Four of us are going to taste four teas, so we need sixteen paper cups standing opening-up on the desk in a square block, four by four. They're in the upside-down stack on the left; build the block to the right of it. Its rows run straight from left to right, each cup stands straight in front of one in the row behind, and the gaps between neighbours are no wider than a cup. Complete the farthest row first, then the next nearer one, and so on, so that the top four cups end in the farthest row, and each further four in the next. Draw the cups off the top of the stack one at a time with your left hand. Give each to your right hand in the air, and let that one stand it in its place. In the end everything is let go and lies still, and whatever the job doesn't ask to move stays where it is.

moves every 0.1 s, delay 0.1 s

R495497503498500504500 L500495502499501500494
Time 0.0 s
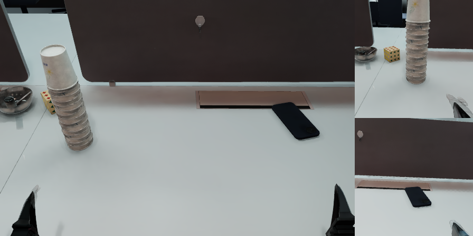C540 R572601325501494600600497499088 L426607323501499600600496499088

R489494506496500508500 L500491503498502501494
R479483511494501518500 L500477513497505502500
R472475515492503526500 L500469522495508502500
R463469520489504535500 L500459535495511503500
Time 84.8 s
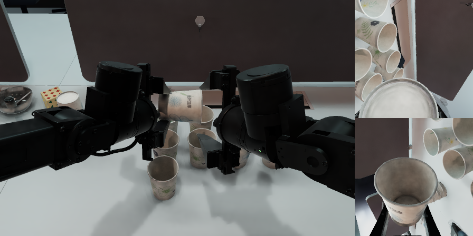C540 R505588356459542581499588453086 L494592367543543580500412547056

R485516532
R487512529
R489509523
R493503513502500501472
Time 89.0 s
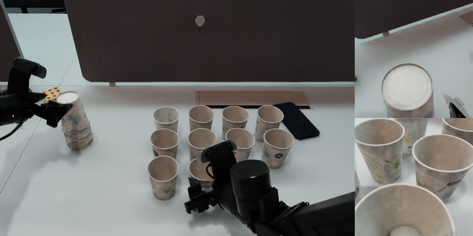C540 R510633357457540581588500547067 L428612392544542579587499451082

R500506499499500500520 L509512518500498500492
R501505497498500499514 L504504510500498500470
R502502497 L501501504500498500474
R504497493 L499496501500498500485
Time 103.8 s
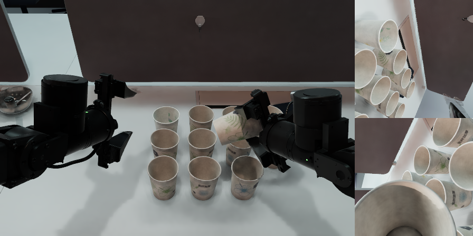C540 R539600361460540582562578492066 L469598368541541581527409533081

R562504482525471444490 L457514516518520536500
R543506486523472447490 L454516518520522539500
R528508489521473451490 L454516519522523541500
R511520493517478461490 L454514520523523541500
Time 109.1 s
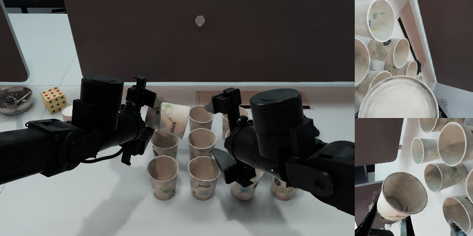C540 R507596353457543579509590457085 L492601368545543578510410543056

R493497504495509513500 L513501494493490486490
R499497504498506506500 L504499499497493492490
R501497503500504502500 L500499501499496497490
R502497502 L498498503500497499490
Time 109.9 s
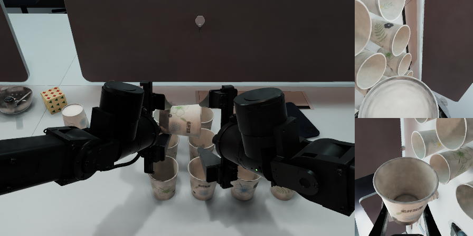C540 R506595354459542581499588453085 L494601367543543579500412548056

R501498501 L499497501501499499493
L500498501501500500493
hold
hold
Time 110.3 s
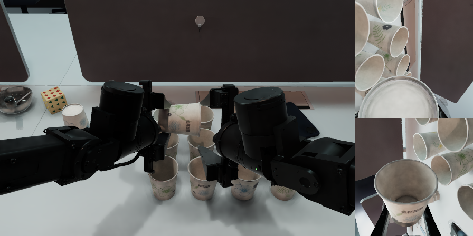C540 R506595354459542581499589454085 L494601367543542580499412547056

hold
R496504507
R493508514
R488514525
R484515532
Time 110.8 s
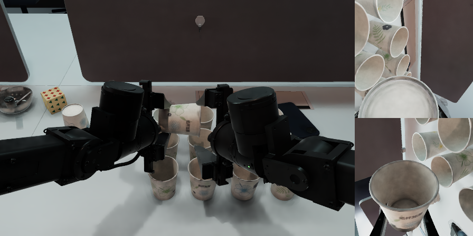C540 R503598359460542581499588453085 L494601367543542580499412547056

R485513529
R487510522
R493504512501498501473
R497501504501498501473
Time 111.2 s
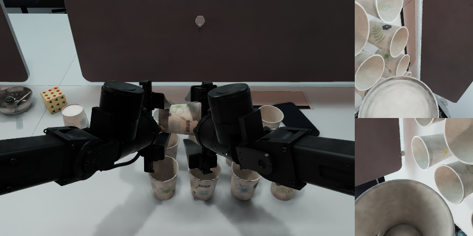C540 R499603368460543581499588453074 L494601367543542580499412547056

R499498501501499501485
R499500500501499500493
R499500500501499500493
R499500500500499500493
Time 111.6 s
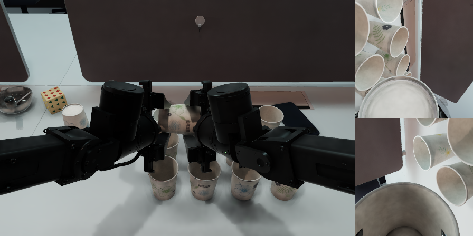C540 R499602368459542581498589454066 L494601367543542580500412547056

L500500499499500500526
L499500499499500500526
R500500499 L494499496499500500518
R499500497 L489499493
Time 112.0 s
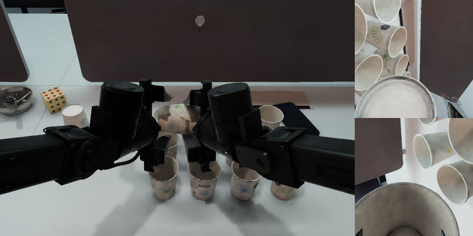C540 R499602368458542581499589454066 L493599367543541580499411546081

R495501485503498494490 L477498492500501501500
R491501474506495489490 L467499492500501503500
R486500461512489477490 L455500499505506512500
R484503454516485467490 L448499507511510520500
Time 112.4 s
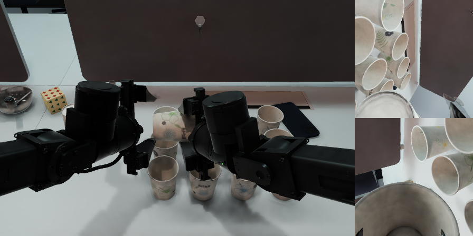C540 R495602359458540581513591461066 L482598365543542580503411545082

R482515449520480456490 L443506515517516532500
R484521451524478450490 L444515517520522541500
R487530458527476447490 L442522520524526549500
R489533465528475447490 L440525523527528553500
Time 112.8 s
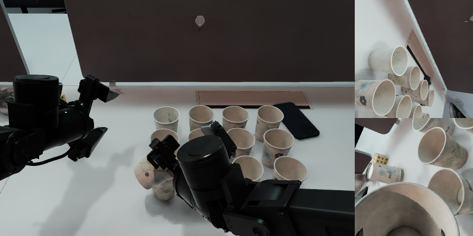C540 R488610339457542580569572499066 L457602372541542581550415519082

R494536480527476450490 L442526524528529553500
R497538491525478453490 L445522525529530553500
R500535499521482463490 L453518524527528548500
R500532501516486471490 L459517522524525543500
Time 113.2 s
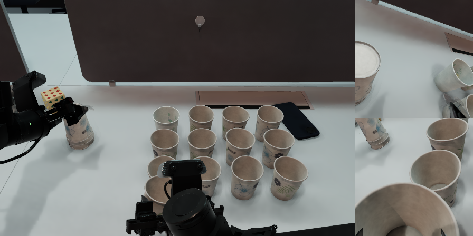C540 R487627334457543580590513541066 L431613382541543580590469470082

R500521501510492484490 L473513516518519532500
R500514501505497493490 L483509510513515523500
R500506501502499498490 L493504505508509512500
R501503501 L500502501503505505500
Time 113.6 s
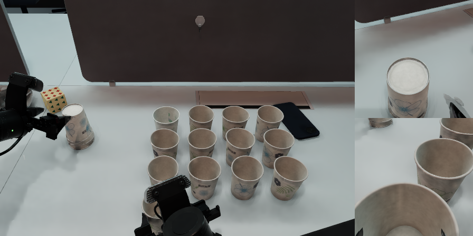C540 R487632334457542580588501547066 L424617386542542580589498454082

L502501500
L503501499
L503502499
L503503499
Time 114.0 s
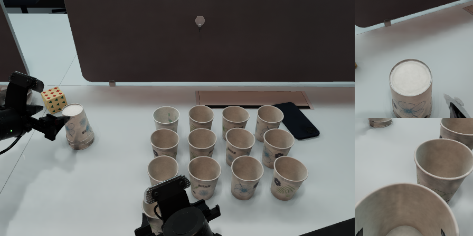C540 R487632334457542580588501547066 L424616386542542580589499454082

L502502499
L501501499
hold
hold
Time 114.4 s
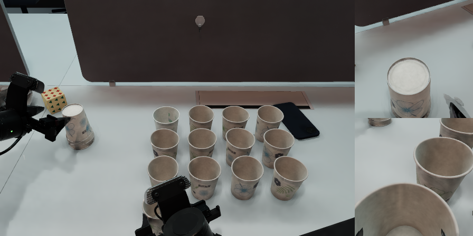C540 R487632334457542580588501547066 L424617386543543580588498453082

hold
R500502500 L504505506
R500505500 L507509512
R500507500 L512515521
R500507500 L514517528
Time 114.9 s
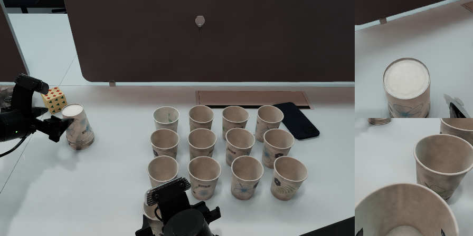C540 R487634334457542580588501547066 L428622391544543579587499451082

R500504500500500500521 L512515526501498500492
R500504499500500499521 L508511520501498499492
R501502498500500499514 L503503512502498499470
R502499497 L500500506502498500474
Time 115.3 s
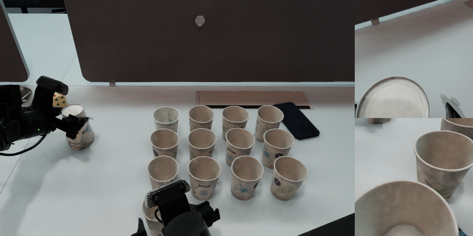C540 R487635334457542580588501547086 L432626397545543578587498451064

R503491493 L498493503501498500485
R505482489 L498490502501498500493
R507474487 L498476501500498500494
R509472486 L498463500500499500494
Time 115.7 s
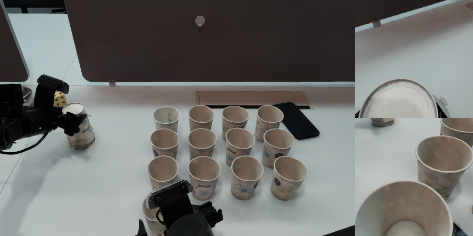C540 R488628330456541580588501547086 L432621397544543579588499452056

R509467490 L498452500501499500504
R508464495 L498453498
R508460502498503502500 L499460497499499499500
R509461506496504504500 L500466497498498498500
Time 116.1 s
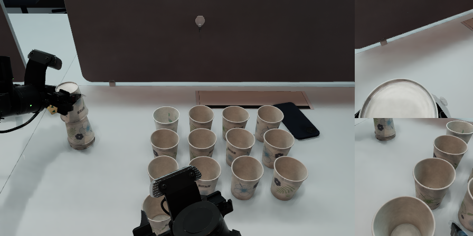C540 R490613329457540581589504546086 L431604398544542580588499452056

R511463511493507511500 L508481493495495492500
R512465513490509516500 L514492490492492487500
R512469515487511523500 L526498485488489479500
R513472516485513527500 L533499482486486474500
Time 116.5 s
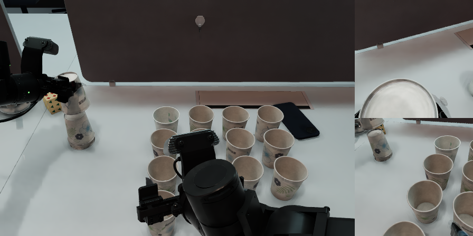C540 R494600334457540581590524535086 L437602394544543579590483459056

R513481517483515531500 L541497479484483469500
R513487518482517534500 L545496477482480465500
R513494518481518537500 L549497475480478462500
R512497518480518538500 L550498474479477460500
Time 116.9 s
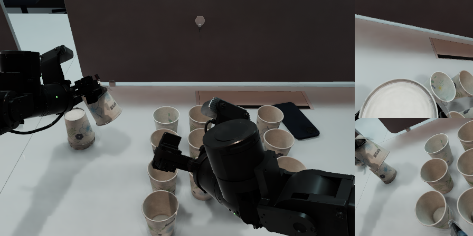C540 R499596342458541581576564506086 L457601385545543578580442486056

R511497518481518538500 L551499474478477460500
R510497518482518538500 L550499474478476460500
R509498517483517535500 L546499476480477462500
R508497516484516534500 L543499477481478464500
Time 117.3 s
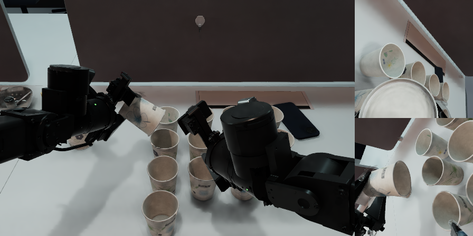C540 R504596349459542581533589470086 L481601373545544578538412528056

R507496513487513529500 L536498482484480469500
R506497511489511525500 L531498484486482473500
R504496508492508518500 L519499490490486480500
R502496506494506513500 L512500494493490486500
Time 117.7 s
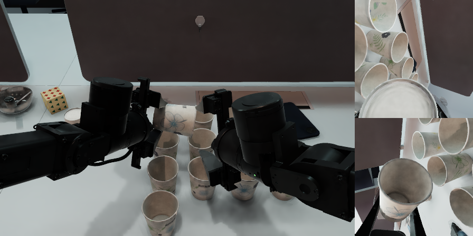C540 R506596353459542581505590456086 L493601367545543578507411545056

R500496503497503507500 L504500499497494492500
R499498501499501503500 L499500502499496497500
L497499502500497499500
R500498500 L497499502
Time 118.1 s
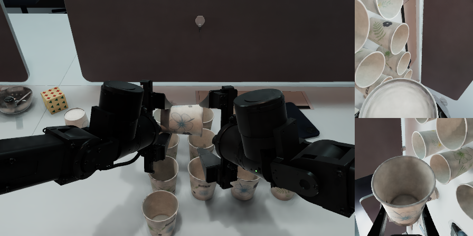C540 R506595354458542581499589454086 L494601367544543579500412547056

R500498500 L497500502
R500498500 L498500502
L498499501
hold
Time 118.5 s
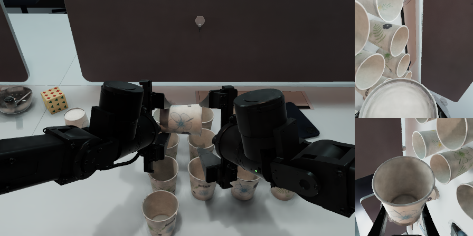C540 R506595354458542581499589454086 L494601367543543580500412547056

hold
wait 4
R497503507
R494507515
R489513526
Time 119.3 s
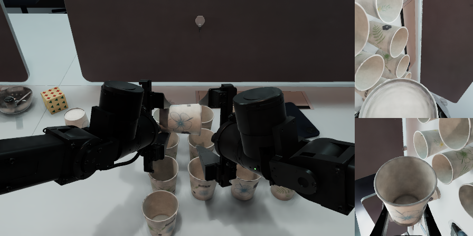C540 R505596356458542581498589454086 L494601367543542580500412547056

R486516532
R487513528
R490510522
R494504512501500500473
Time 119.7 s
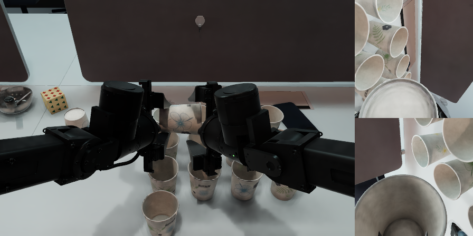C540 R500602367459542581498588453080 L493600367543542580499412547056

R497501505501500500473
R499500501501500500484
R500500501501500500492
R499500501501500500492
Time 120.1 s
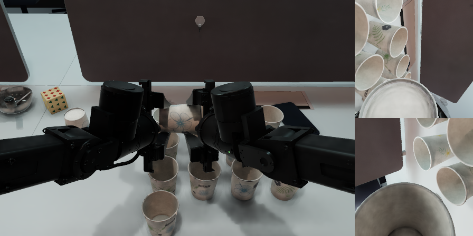C540 R500602368459542581498588453067 L493600367542542580499412547056

R499500501501500500492
L500501500500500500527
L501501500500500500527
R501501499 L495499497500501500517
R501503497 L490497494
